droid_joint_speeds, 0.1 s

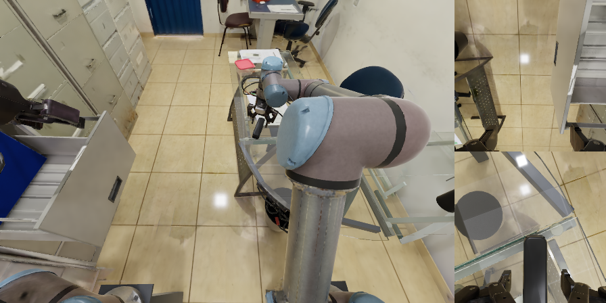R joints 89 -50 76 -116 -90 22, 728 -178 64, 1 0 -100, 38 93 0, 64. L joints 71 -127 112 -101 -82 -16, 370 358 430, 47 -1 -88, 1 100 -1, 88. Camera 75 -4 732, 58 -1 -81, -1 -100 1

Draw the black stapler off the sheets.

[0.01, 0.01, 0.07, -0.08, 0.00, 0.01, 0.27, 0.00, 0.00, 0.00, 0.00, 0.00, 0.00, 0.00]
